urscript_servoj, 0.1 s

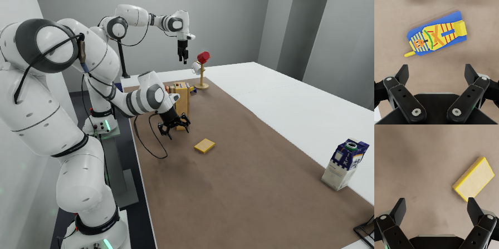R joints -1 -16 44 -152 -18 152 -18, 376 -124 77, 38 -8 -92, 90 -21 38, 87. L joints 7 15 5 -87 -1 102 11, 619 572 239, -1 0 -100, 7 -100 0, 87. Camera 146 -903 647, 28 80 -53, 95 -33 0
servoj([-0.0235, -0.2793, 0.7678, -2.6456, -0.3110, 2.6487, -0.3122]) # right
rq_move(1) # right
servoj([0.1237, 0.2591, 0.0800, -1.5221, -0.0230, 1.7807, 0.1956]) # left
rq_move(3) # left

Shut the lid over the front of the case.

servoj([-0.0795, -0.1397, 0.6991, -2.5511, -0.1893, 2.6052, -0.2334]) # right
rq_move(0) # right
